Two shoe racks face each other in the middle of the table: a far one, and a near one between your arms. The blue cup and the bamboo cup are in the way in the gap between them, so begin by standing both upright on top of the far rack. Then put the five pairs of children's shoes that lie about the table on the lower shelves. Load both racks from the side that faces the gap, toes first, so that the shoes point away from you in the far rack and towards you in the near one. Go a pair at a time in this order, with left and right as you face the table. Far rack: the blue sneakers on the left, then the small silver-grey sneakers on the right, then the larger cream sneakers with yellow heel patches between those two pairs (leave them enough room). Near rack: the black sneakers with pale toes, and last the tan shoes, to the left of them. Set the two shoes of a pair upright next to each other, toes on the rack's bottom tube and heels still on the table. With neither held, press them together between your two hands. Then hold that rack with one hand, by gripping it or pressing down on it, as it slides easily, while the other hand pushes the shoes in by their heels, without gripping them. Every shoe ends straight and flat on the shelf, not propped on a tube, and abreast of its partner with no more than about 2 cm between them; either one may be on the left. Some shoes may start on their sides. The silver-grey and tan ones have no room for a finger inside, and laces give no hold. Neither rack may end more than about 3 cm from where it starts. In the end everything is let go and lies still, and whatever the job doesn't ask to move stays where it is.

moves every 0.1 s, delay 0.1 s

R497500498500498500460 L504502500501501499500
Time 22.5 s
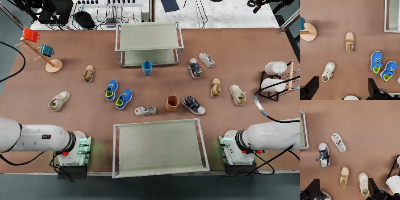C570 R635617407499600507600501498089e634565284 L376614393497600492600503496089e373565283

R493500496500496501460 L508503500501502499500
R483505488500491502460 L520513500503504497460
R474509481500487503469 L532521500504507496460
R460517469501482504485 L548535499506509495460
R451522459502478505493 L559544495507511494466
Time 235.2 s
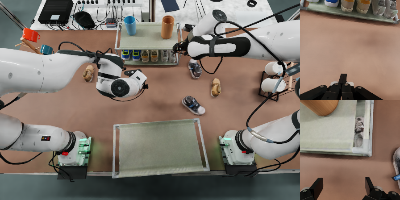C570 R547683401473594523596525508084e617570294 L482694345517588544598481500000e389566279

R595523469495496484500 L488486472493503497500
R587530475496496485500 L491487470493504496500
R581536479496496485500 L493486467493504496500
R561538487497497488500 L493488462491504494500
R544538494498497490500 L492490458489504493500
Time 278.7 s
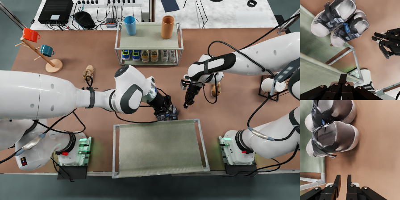C570 R557722321476578442494558581016e614573299 L526673296560577479556479580000e395566270

R499504515503459524500 L497509445507499492500
R497504514503459524500 L491519455507500495500
R494505514502459525500 L487522473506500497500
R492505514502459525500 L487523487505500499500
R489505514501460525500 L488517499504500500500
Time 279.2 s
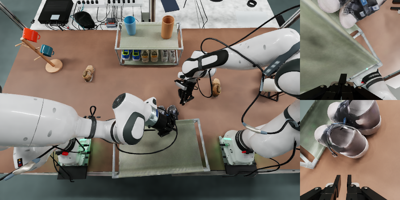C570 R551722327483576437435539565016e610579307 L530676273567572483553470579000e397566265

R487506514500460526500 L490510505504500500500
R485506514499460526500 L491505506503499499500
R484507514499460526500 L491502506503499499500
R482508512498462526500 L491502506503499499500
R481509510497463526500e500535536 L491502506503500499500
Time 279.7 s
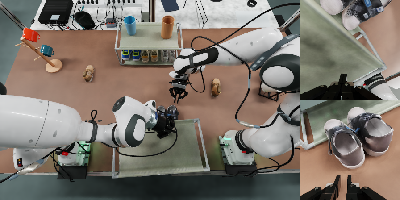C570 R541723330489573433405513530016e607586315 L530678273567573483553470579000e398566265

R485509506497468523500e503533533 L492502504503500499500
R489509504497473520500 L492502503
R497508500497481513500 L493501502
R504507496497488507500 L494501501
R510504497498492503500e511509512 L495500501
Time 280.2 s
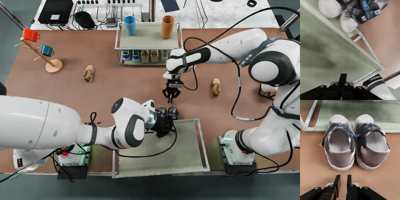C570 R531726330493570429401488499016e606595323 L529679274567573486552467579000e398566264

R513502499499494501500e512505509 L496498501
R514500502499495501500 L498497500
R515501504500497500500 L498496499
R515502504500497499500 L499496498
R515503503500497499500 L498496498
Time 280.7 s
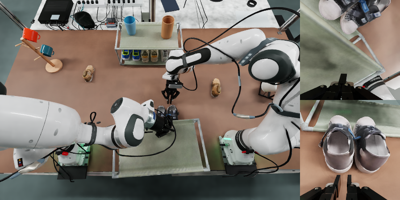C570 R530726329493569428401485495016e607597325 L528679275567573486552467579000e398566265

R512502501 L498497499
R509501500 L499499499
R506500499
R503500498
R501499498
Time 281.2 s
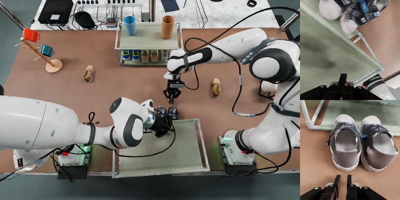C570 R534727330495569428401486493016e608598326 L528678275567573486552467579000e397566264

hold
hold
hold
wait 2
L501505501
L501509501
